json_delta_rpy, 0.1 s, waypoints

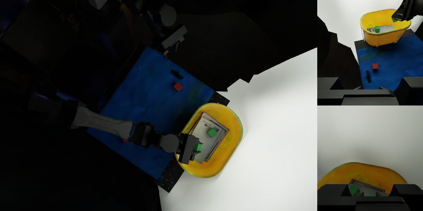R 679 -15 163, 89 34 -30, 33 -94 -9, 26. L 386 216 193, 72 -21 -66, -28 -96 0, 42. Camera 517 -55 1066, -6 9 -99, 83 56 0

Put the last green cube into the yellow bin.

{"right": {"position": {"x": 18.0, "y": 1.9, "z": -26.6}, "rotation": {"roll": 0.8, "pitch": -3.1, "yaw": 1.0}, "grip": 0.00}, "left": {"position": {"x": -7.8, "y": 0.6, "z": 0.3}, "rotation": {"roll": 0.0, "pitch": 1.0, "yaw": -0.9}, "grip": 0.56}}
